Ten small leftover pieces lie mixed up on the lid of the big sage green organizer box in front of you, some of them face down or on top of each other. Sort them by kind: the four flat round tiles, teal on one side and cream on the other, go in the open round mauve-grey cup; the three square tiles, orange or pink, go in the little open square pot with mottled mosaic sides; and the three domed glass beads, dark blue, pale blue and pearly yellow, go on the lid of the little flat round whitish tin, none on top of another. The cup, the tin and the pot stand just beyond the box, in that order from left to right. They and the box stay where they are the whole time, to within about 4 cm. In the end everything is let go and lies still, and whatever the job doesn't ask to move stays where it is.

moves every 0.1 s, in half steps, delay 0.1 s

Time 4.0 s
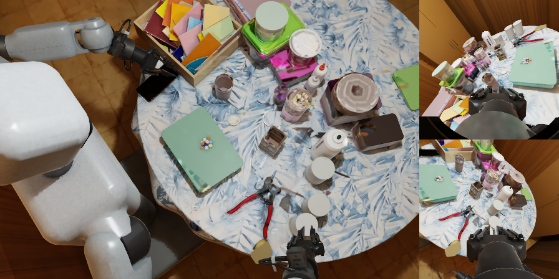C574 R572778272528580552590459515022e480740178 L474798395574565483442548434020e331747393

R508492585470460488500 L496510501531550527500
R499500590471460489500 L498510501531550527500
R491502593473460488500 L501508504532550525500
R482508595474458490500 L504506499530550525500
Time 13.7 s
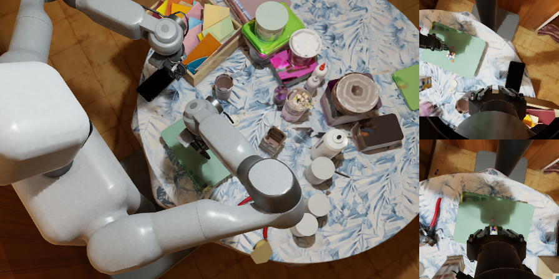C574 R494824339500600500428500570020e535693277 L471806393500600501417500555020e389719427

R494522492500496500500
R486542485500492500500
R484544479498494501500
R486536485498496501500
R495524494
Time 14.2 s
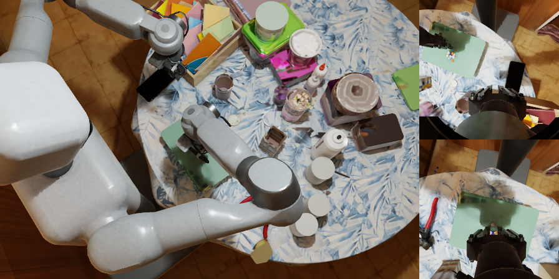C574 R492830337500600500426500567020e535696278 L471806393500600501417500555020e389719427

R498518497
R502510499500500500487
R500506500500500500487
R500504500500500500491
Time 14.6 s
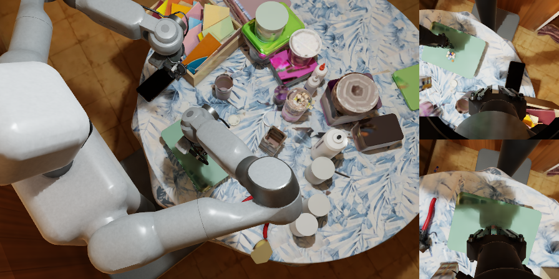C574 R491833336500600500425500566013e536698279 L471806393500600501417500555020e389719427

hold
R500492500
R500480500
R510456500
R519438505
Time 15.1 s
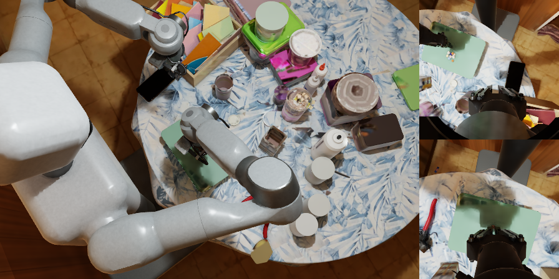C574 R491831336500600499425500566009e535697278 L471806393500600501417500555020e389719427

R526448510
R525464509
R514482502
R508490504
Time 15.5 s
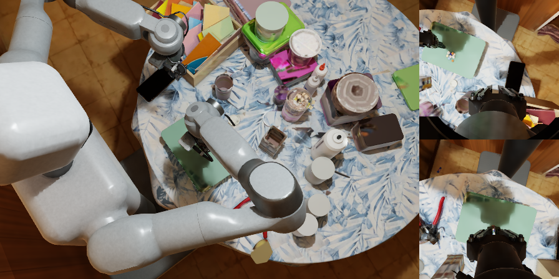C574 R495823336500600500425500566009e536691274 L471806393500600501417500555020e389719427

R501496502
hold
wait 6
R517494502500512500500
R532490505500524500500
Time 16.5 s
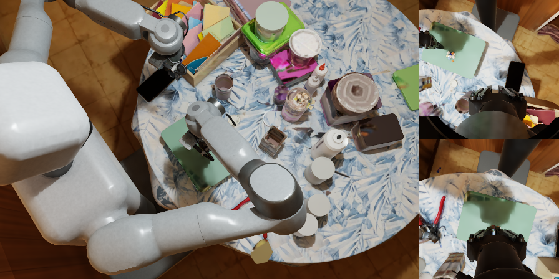C574 R496822336500600500426500567009e536691273 L471806393500600501417500555020e389719427

R567484514502544499500
R588480515502560499500 Le510466503
R601482516500566497500 L513500477500496500500e532462503
R599484517500564500500 L524498459501492502500
